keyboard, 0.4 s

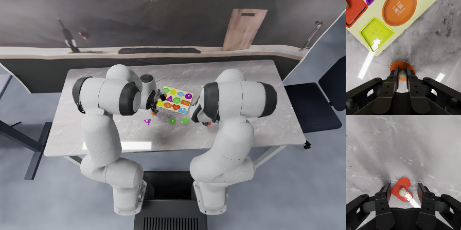R 201 1099 576, 1 100 -1, -63 0 -78, 46. L -154 1097 656, 0 100 0, 48 0 -88, 12. Camera 1121, -2 87 49, 100 2 0

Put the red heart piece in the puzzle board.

R> a1 w1 L> x12
